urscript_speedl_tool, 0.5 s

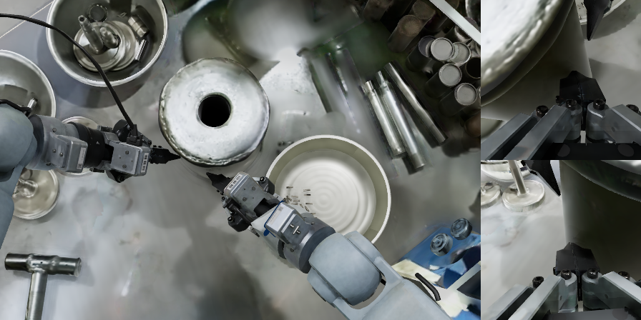R -49 1032 132, -64 58 50, 62 0 78, 0. L -104 1012 161, 73 68 3, -20 25 -95, 0. Camera 1160, 0 99 15, 100 0 0

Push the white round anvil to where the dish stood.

speedl(in_tool([0.019, 0.061, 0.001, -0.10, 0.03, -0.02]), a=5) # right
rq_move(255) # right
speedl(in_tool([0.034, -0.043, 0.005, 0.09, 0.06, 0.05]), a=5) # left
rq_move(254) # left
